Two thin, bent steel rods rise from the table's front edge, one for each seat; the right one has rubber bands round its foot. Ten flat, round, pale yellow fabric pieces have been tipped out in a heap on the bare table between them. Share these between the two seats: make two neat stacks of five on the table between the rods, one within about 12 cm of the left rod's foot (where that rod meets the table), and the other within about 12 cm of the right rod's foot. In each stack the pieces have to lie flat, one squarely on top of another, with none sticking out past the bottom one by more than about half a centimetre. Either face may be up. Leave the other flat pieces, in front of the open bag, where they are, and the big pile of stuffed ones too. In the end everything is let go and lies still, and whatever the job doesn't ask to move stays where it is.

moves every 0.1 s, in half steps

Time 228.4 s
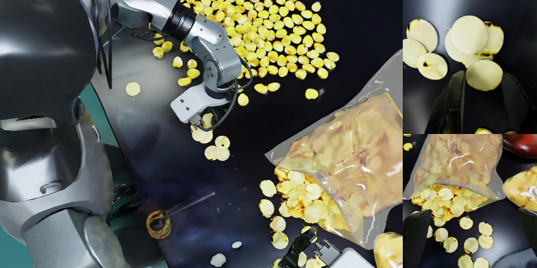C571 R554633246556560558572501430082e495628217 L505672314490598482448510585032e473612344

L407470535508502493500
L389480533511506490500
L379490540514506489500
L377496539514508489500
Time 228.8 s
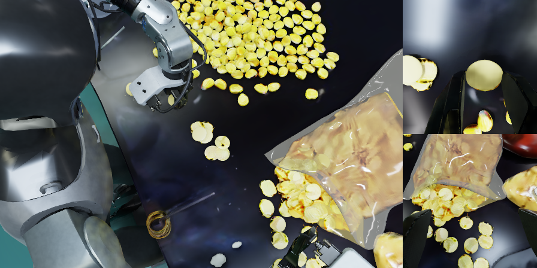C571 R554633246556560558572501430082e495628217 L486669324494599490448505585032e454606354

L376506541513508491500
L378514542513508491500
L405520532510508492500
L431522522508508493500
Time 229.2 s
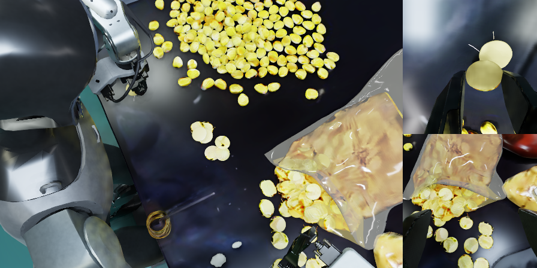C571 R554633246556560558572501430082e495628217 L466671332499600498449501586032e436599355

L466522507504506495500
L483518503
L496514498
L494510499
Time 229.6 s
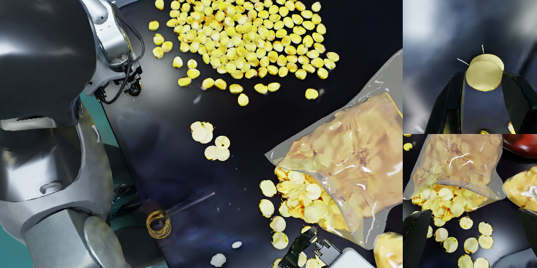C571 R554633246556560558572501430082e495628217 L464674333501600500451501587032e434599355

L493506501
L493504501
L494502499
L493502501
L494502499
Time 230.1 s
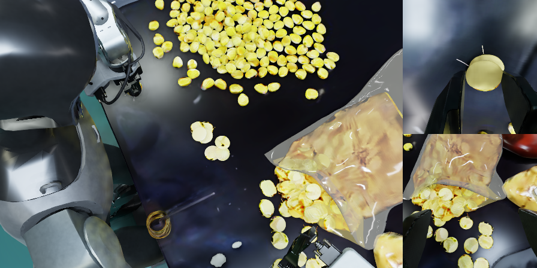C571 R554633246556560558572501430082e495628217 L463674333501600500451501587032e434599355

L494502499
L496502500
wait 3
L500496500
L500494500
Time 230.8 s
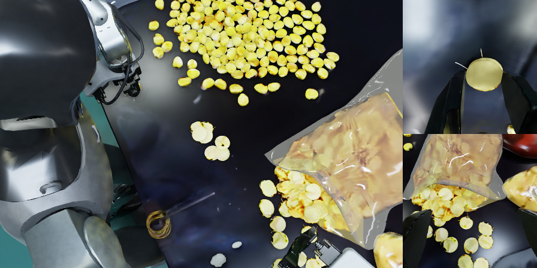C571 R554633246556560558572501430082e495628217 L463674333501600500450501587032e434599355

L500494500
L501496498
L499498497
L499498497
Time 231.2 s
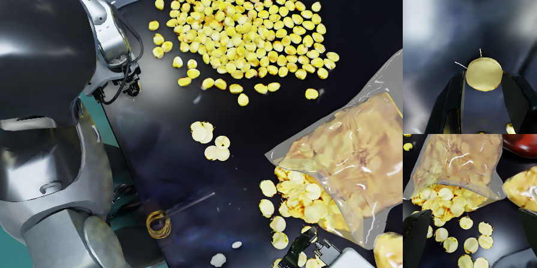C571 R554633246556560558572501430082e495628217 L463674333501600500451501587032e433599355

hold
hold
hold
hold
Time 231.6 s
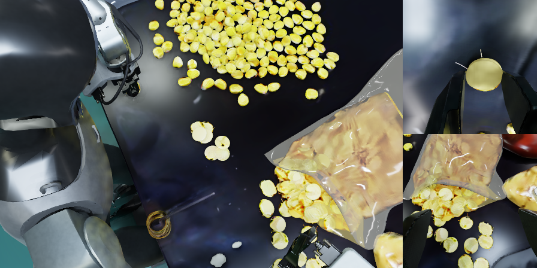C571 R554633246556560558572501430082e495628217 L463674333501600500451501587032e433599355

L498500499499500502514
L500500500499500502511
L501500498500500500505
hold
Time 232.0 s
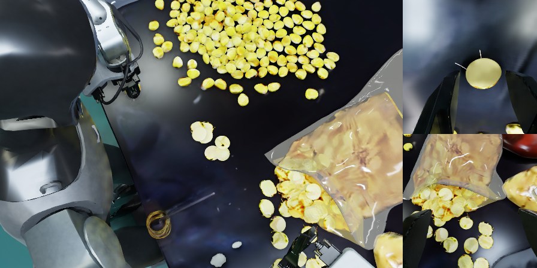C571 R554633246556560558572501430082e495628217 L462674333500600500450500587042e433599355

hold
hold
L500486500
L500474500
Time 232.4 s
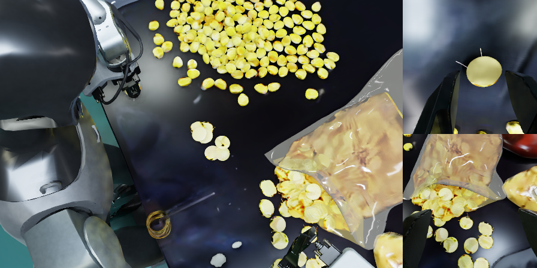C571 R554633246556560558572501430082e495628217 L463673333501600500451500587042e434599355

L526466481498516499500
L549468460497534501500
L580474439497552501500
L592480436499558502500
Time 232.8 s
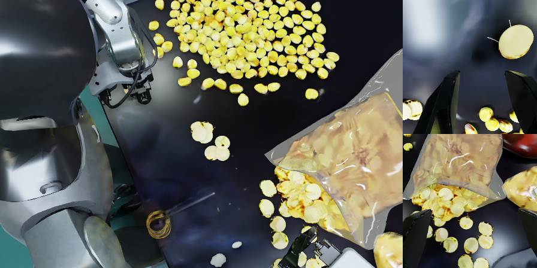C571 R554633246556560558572501430082e495628217 L473668325502600499473502596042e444602355

L603486432500562500500
L605488438503562499500
L609490437503562499500
L611490438503562499500e618516424
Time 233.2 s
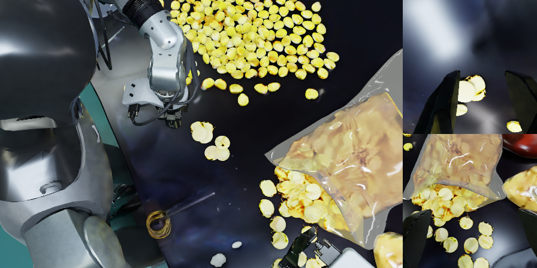C571 R554633246556560558572501430082e495628217 L492666311502600498516502599042e468607348

L591490453502548501500e586510431
L571488468501534498500
L545488492502516496500
L525490498500506496500
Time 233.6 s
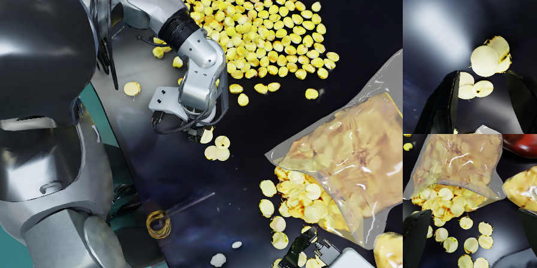C571 R554633246556560558572501430082e495628217 L501666305500600498535502594042e479609339

L512492503
L510490498
L509492500
L509492500
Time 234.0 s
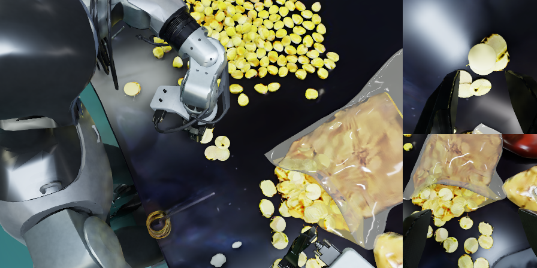C571 R554633246556560558572501430082e495628217 L502665305501600498535502594042e479609339

L507494499
L504496500
L503498499
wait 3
L495516502501494487500
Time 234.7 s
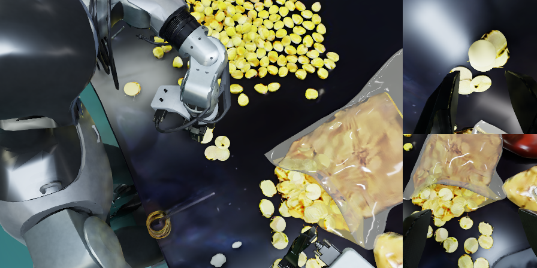C571 R554633246556560558572501430082e495628217 L503665305503600498535501594042e478609339

L489534504503486473500
L488538501503486469500
L497530497503488469500
L506522496503494479500
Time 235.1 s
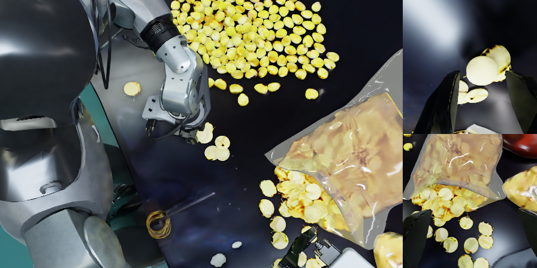C571 R554633246556560558572501430082e495628217 L501671305518598500526495596042e473615343

L507522499502498490500
L506516501
L500516500
L496512500
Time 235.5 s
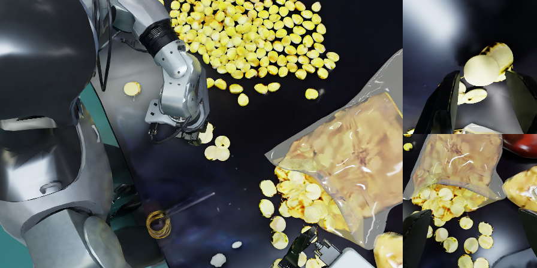C571 R554633246556560558572501430082e495628217 L503673306522598501525493596042e472617343

L494510499
L494506499
L492506499
L492506499
L492506499
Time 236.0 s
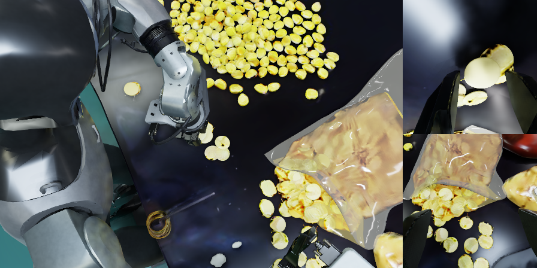C571 R554633246556560558572501430082e495628217 L502674306521598501525493596042e472617343

L494504499
L496502498
hold
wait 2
L498502499499500502484
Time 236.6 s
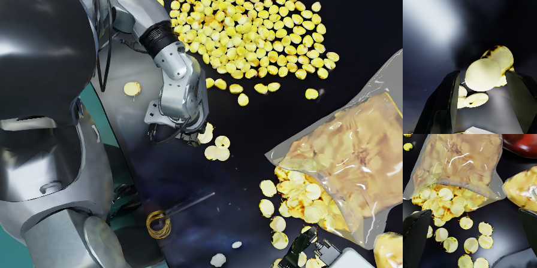C571 R554633246556560558572501430082e495628217 L502674305521598501526493596038e472617343

L498500499500500500484
L500500500500500500491
L500500500500500500494
L500500500500500500495
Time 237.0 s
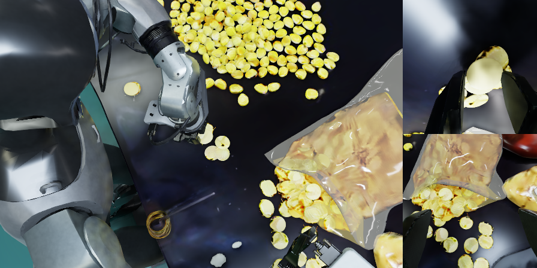C571 R554633246556560558572501430082e495628217 L502674305521598501526493596032e472617343

L500500500500500500495
L500500500500500500505
hold
L497486501
L496474500
L471464515496484505500
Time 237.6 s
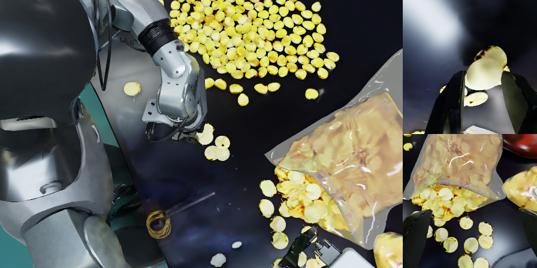C571 R554633246556560558572501430082e495628217 L500672306520598502525493597032e471616344

L450462532495468506500
L422468552493452510500
L406474557491448511500
L400484562490444513500
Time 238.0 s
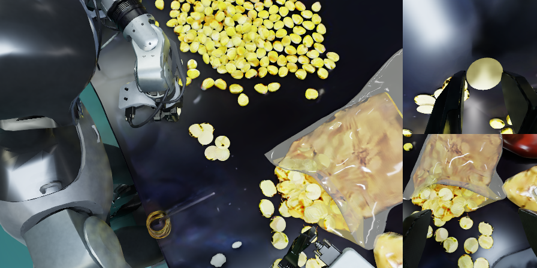C571 R554633246556560558572501430082e495628217 L486668318512599504496497600032e456612353

L400490560488444512500
L401500559489444510500
L401506559491444511500
L426514543492456507500
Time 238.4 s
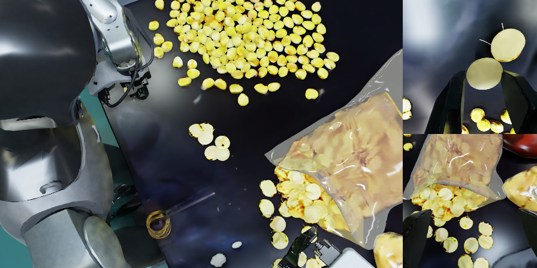C571 R554633246556560558572501430082e495628217 L468669330502600501460500592032e436602356

L448520533493468506500
L474522514495484502500
L486520511499492502500
L494514504
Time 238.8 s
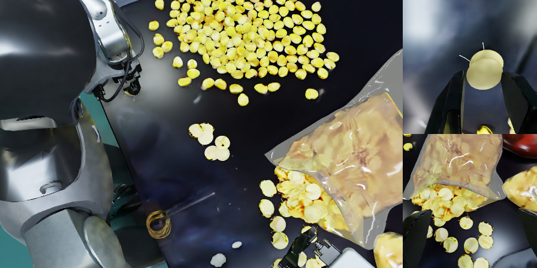C571 R554633246556560558572501430082e495628217 L464672333501600498451502587032e432599355

L494508504
L494504504
L495504502
L495504502
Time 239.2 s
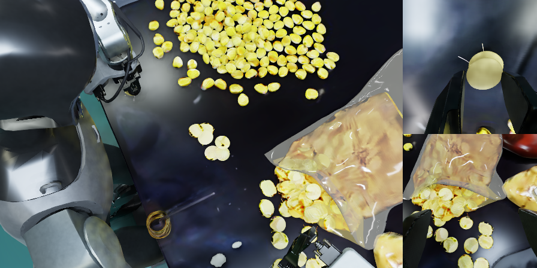C571 R554633246556560558572501430082e495628217 L464673333501600498451502587032e432599355

L495502502
L497500503
hold
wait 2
L498500499500500500514
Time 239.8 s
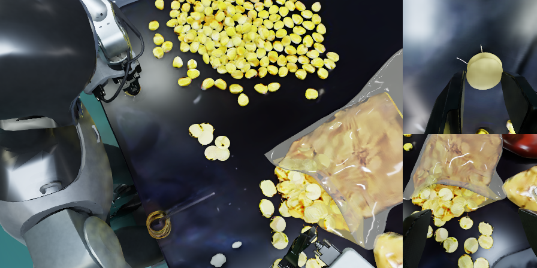C571 R554633246556560558572501430082e495628217 L463673333501600499451501587034e432599355

L500500500500500500511
L500500500500500500506
hold
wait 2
L501486498
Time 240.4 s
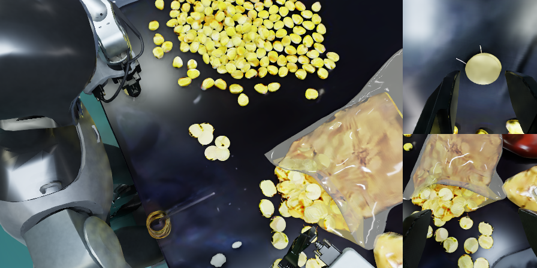C571 R554633246556560558572501430082e495628217 L463673333501600499451501587042e432599355

L501474498
L517468486500484500500
L534472474497470501500
L557478460497450501500
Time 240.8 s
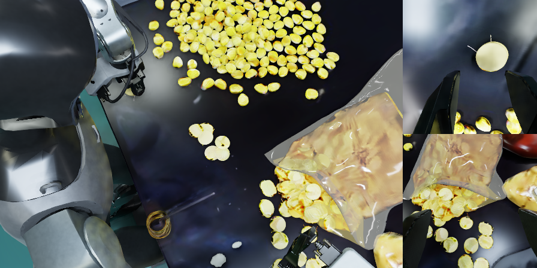C571 R554633246556560558572501430082e495628217 L467668331501600500442501581042e434600355

L569482454497438501500
L574486452499432502500
L574490459502430501500
L575492461502428501500
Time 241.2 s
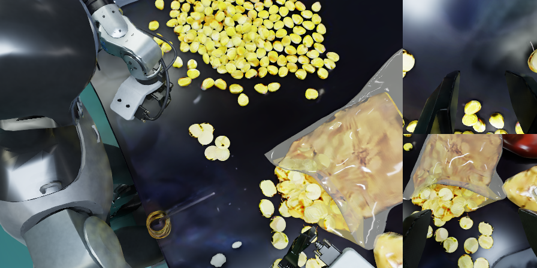C571 R554633246556560558572501430082e495628217 L480666321500600498417501556042e448611355

L576492464504428502500
L579492465504428500500
L583494467505428498500
L580496468504426500500
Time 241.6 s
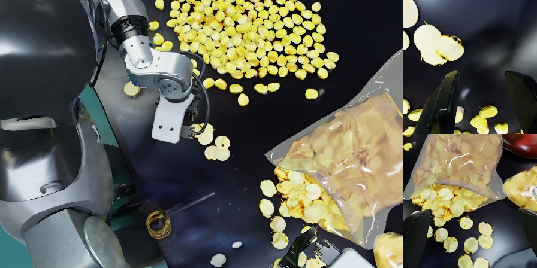C571 R554633246556560558572501430082e495628217 L493666312499600498402499519042e466619346

L581494466503426499500e587492434
L566492475503440497500e567482445
L547494484502454501500
L525498494502474501500
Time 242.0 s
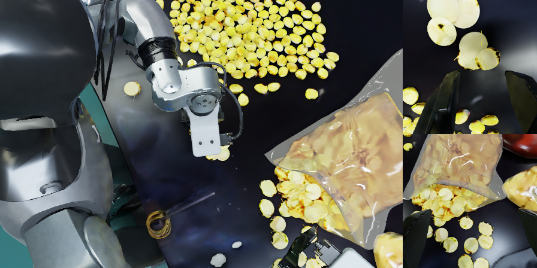C571 R554633246556560558572501430082e495628217 L502666307498600500401498487042e477618337

L517496497501488498500
L512492499500496496500
L511492496
L511492496
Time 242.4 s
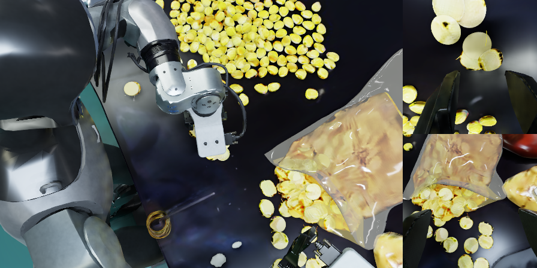C571 R554633246556560558572501430082e495628217 L503666307497600500401497484042e478618336

L511492496
L508492497
L505494498
L503496497
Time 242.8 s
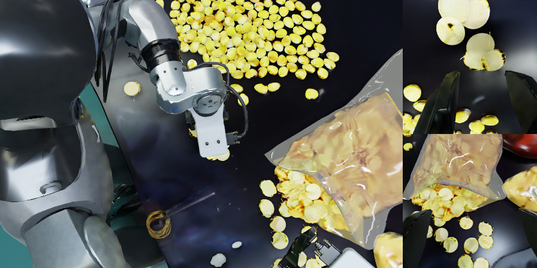C571 R554633246556560558572501430082e495628217 L504665307499600500401499484042e478618336

hold
hold
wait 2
L499500502501522498500
L499502502500546496500
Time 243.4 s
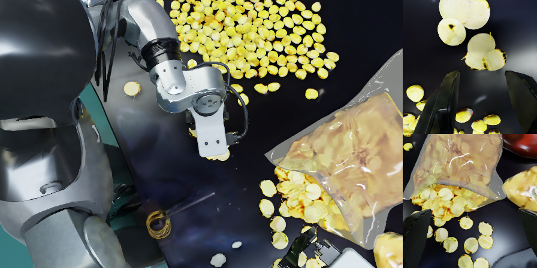C571 R554633246556560558572501430082e495628217 L504665307500600500401500490042e478617337

L496504498501572494500
L493508497501588494500
L489510495503596493500e479468532
L485514495502598495500e480464530
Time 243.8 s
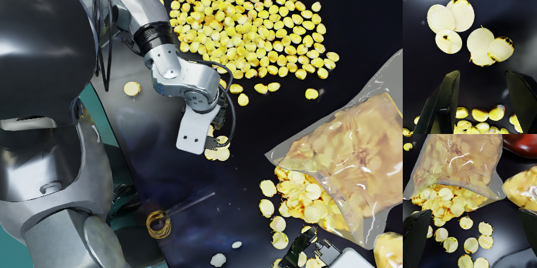C571 R554633246556560558572501430082e495628217 L505665308507600500408507538042e474614342

L479516493502598496500
L474522495501596498500
L478520499502596495500
L479520504503596493500
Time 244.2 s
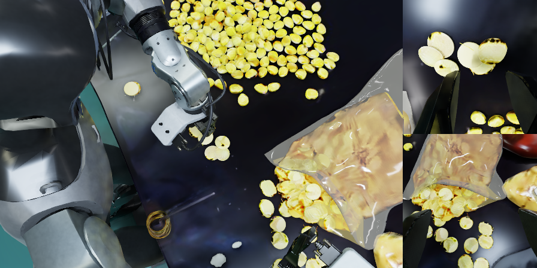C571 R554633246556560558572501430082e495628217 L502667307511599496443510582042e471610346

L478526505503596493500
L478530505504596495500
L482528505503578497500
L485524509505558498500
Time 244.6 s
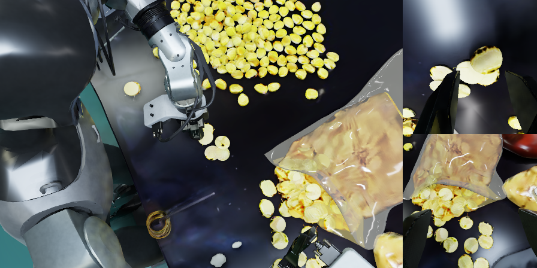C571 R554633246556560558572501430082e495628217 L500671307512599491492510599042e471608347

L489524506503530499500
L494522504502514501500
L497522503
L497520503e499520497
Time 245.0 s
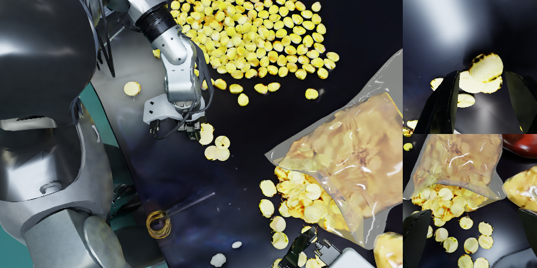C571 R554633246556560558572501430082e495628217 L500674307512599490502510599042e471609346

L496516505
L498510504
L503504503
L498504504
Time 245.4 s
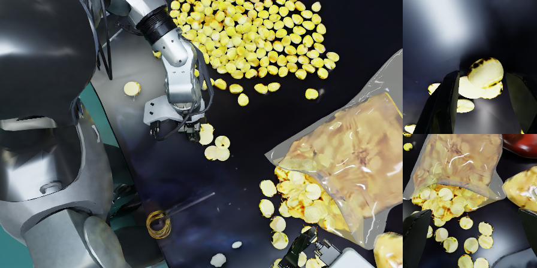C571 R554633246556560558572501430082e495628217 L500675307512599490502510599042e471611346

L497504503
L497504503
L497504503
L497504503
L497504503
L497504503
L497504503502498501484
L497504501502498501484
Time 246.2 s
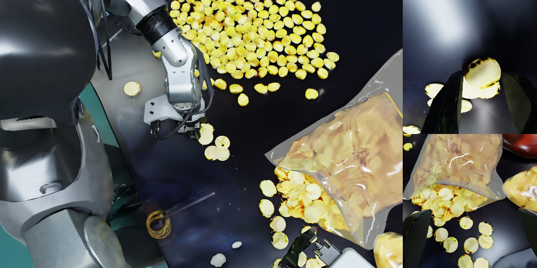C571 R554633246556560558572501430082e495628217 L500675308512599491502509600034e471611346

L496502498499500502491
L497502497499500502494
L497502497499500502494
L497502497499500502494
L497502497497500501504
L497502497
L495488498
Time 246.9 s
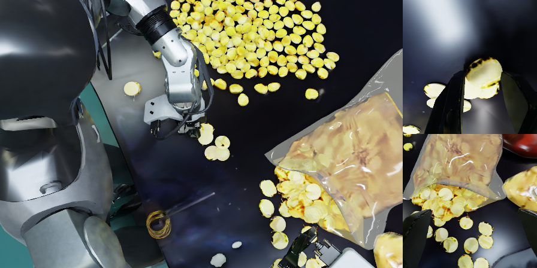C571 R554633246556560558572501430082e495628217 L500675308512599491502509600032e471611346

L494474499
L495476498
L500484496
L500494496
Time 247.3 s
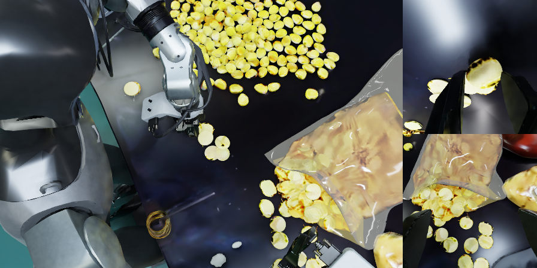C571 R554633246556560558572501430082e495628217 L499673308512599491501509600032e470609347

L502494496
L502494496
L501496498
hold
